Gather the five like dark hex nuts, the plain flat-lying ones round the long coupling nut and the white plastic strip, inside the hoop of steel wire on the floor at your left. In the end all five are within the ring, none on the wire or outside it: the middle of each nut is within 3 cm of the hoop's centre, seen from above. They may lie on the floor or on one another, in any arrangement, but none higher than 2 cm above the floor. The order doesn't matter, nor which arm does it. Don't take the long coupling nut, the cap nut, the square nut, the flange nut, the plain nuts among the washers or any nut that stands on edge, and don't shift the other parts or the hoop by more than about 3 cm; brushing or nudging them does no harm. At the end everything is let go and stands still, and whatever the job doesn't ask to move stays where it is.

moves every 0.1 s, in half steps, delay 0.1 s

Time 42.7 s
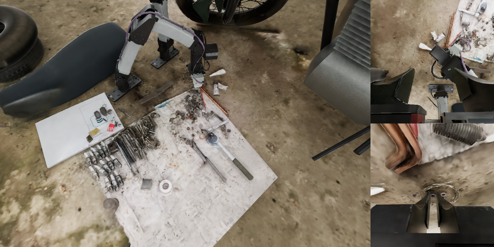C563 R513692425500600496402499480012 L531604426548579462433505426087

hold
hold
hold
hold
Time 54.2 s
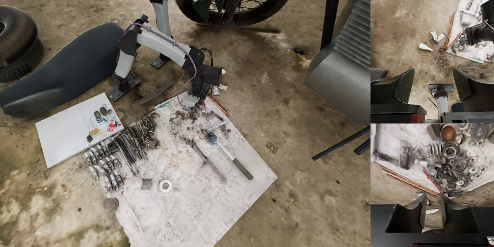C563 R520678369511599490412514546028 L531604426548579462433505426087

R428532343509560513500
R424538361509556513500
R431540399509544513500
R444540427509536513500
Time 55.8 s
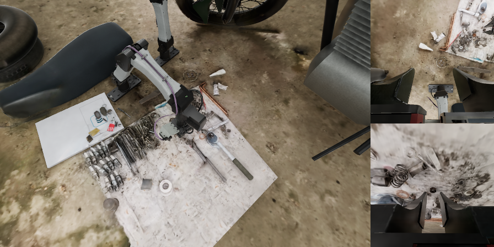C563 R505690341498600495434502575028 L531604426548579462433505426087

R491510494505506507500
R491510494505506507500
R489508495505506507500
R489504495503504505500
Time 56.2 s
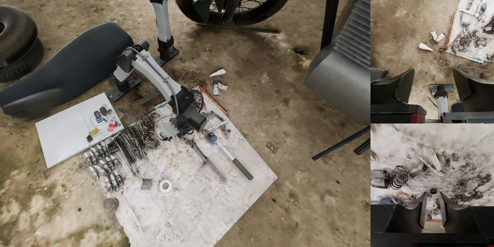C563 R505691341496600496435501576028 L531604426548579462433505426087

R490502497
R494500499
hold
hold
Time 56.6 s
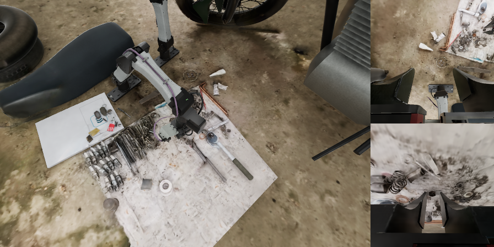C563 R503692341495600498436498577028 L531604426548579462433505426087

hold
hold
R502500499500500500472
R502500499500500500472
R502500499500500500486
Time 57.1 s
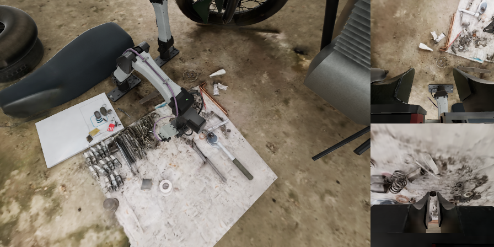C563 R504691340495600497436499577013 L531604426548579462433505426087

R498502501500500500488
R502486499498500497488
R505470497494500495488
R508446494489500488490
R511424492486500483490
R518402497482496478490
R522388507481494477490
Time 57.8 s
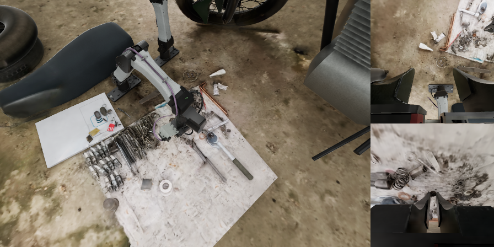C563 R505687340498600495436503577013 L531604426548579462433505426087

R534406545483480480490
R541428579486470483490
R550456634490450490490
R552472664491438491490
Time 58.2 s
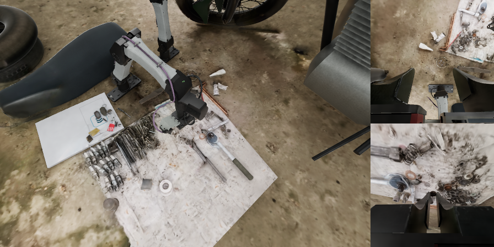C563 R510677349505599490429511570013 L531604426548579462433505426087

R546480673491432491490
R541484672491430487490
R530486667491428487490
R524490666492428486490
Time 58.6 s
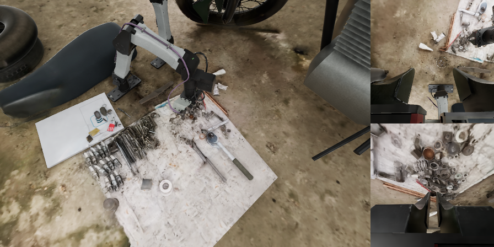C563 R514678379505600493409508541013 L531604426548579462433505426087

R515500663495428489490
R508512661496428491490
R501518646497434495490
R496520633498438497490
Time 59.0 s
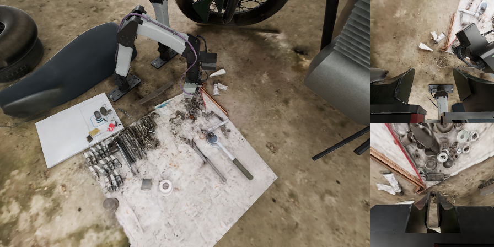C563 R514681406506600495400506506013 L531604426548579462433505426087

R494528599499450498490
R491540575498460501490
R492546545498474504490
R494546526499482506490
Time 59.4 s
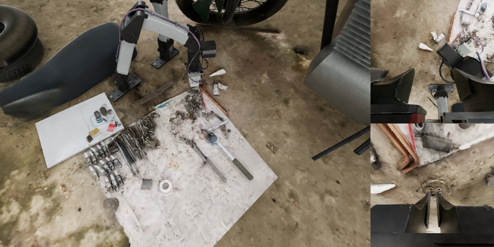C563 R512685420504600495401503485013 L531604426548579462433505426087

R495540511498488504490
R497536507500490503490
R500528507500492500490
R500524507499492498490
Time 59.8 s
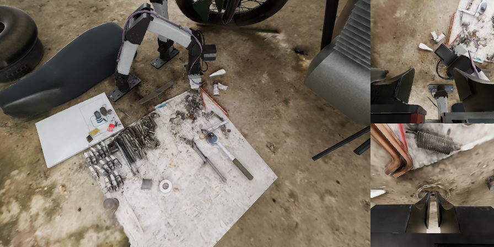C563 R511689421499600495401498484013 L531604426548579462433505426087

R501518509500492497490
R503514508499492496490
R503512508499492496490
R503512508499492496490
R503512508499492496490
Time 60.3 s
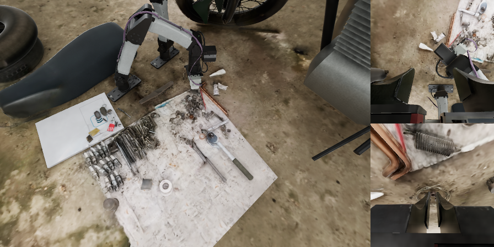C563 R511690421499600495401498484013 L531604426548579462433505426087

R502512506500492497490
R501508504
hold
hold
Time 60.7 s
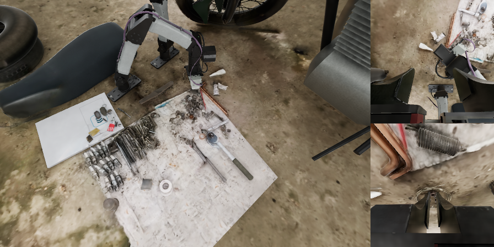C563 R511692421500600495402499481013 L531604426548579462433505426087

hold
hold
R500500500500502500514
R500500500500502500508
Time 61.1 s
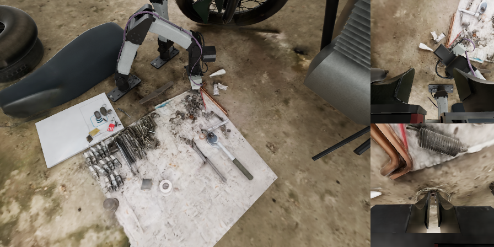C563 R511692421500600495402499480013 L531604426548579462433505426087

R503488500499502496506
R499474498499502496500
R507454495500502490500
R513434494502504482500
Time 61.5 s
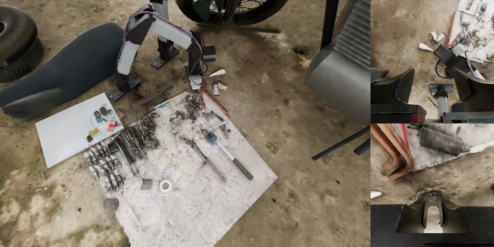C563 R511692422501600495402500480020 L531604426548579462433505426087

R520418469501510477500
R525404448502516474500
R524408417502526474520
R523414391501532477520
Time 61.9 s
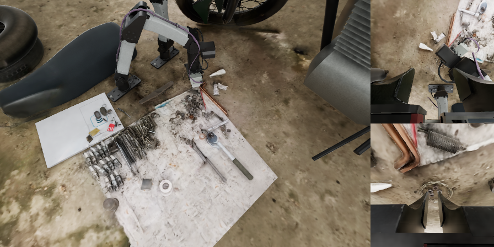C563 R514684417509599495402509485027 L531604426548579462433505426087

R514422378499536478533
R508428377499536481521
R501436387498534484513
R494444394498532487500
